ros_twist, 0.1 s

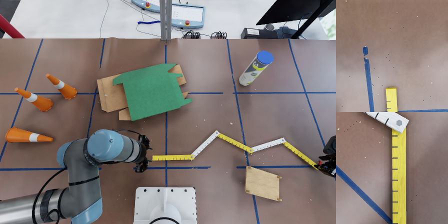R 212 -704 53, 0 -5 -100, 71 -70 3, 47. L 254 67 97, 0 -27 -96, 100 -6 2, 47. Camera 188 -8 796, 35 -1 -94, -2 -100 1

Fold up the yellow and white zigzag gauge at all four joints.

right_twist: {linear: {x: -0.009, y: -0.006, z: 0.006}, angular: {x: -0.02, y: 0.02, z: 0.00}}
right_gripper: {position: 0.046}
left_twist: {linear: {x: 0.000, y: 0.001, z: -0.073}, angular: {x: 0.00, y: 0.00, z: 0.00}}
left_gripper: {position: 0.046}
